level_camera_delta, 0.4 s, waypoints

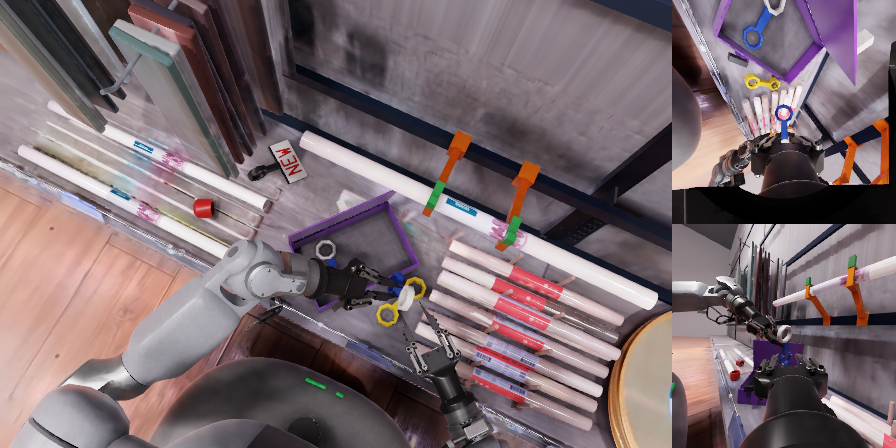R 146 1082 157, -42 -7 90, 90 -10 41, 39. L 115 1059 194, 84 54 -2, 29 -41 86, 16. Camera 1291, 0 96 29, 100 0 0

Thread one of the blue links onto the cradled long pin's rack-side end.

R479494539501506503501 L500498501500500499484
